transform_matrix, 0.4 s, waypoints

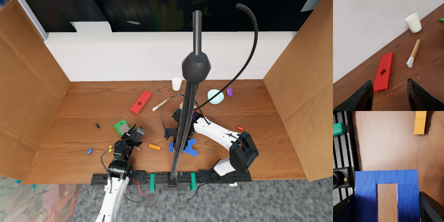R 144 -18 134, -24 41 -88, 94 -11 -31, 56. L 230 185 201, 95 -30 -11, -32 -82 -48, 31. Camera -184 42 995, 55 -2 -84, -2 -100 1
right matrix: 0.224 0.944 -0.243 0.144 0.907 -0.110 0.407 -0.018 0.358 -0.312 -0.880 0.134; gripper: 0.056
left matrix: -0.053 -0.319 0.946 0.230 -0.485 -0.820 -0.303 0.185 0.873 -0.475 -0.112 0.201; gripper: 0.031

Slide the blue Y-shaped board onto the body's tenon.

right matrix: 0.667 0.745 -0.003 0.201 0.661 -0.590 0.465 0.014 0.344 -0.312 -0.886 0.202; gripper: 0.042
left matrix: -0.354 -0.433 0.829 0.217 -0.774 -0.363 -0.519 0.135 0.526 -0.825 -0.206 0.211; gripper: 0.030
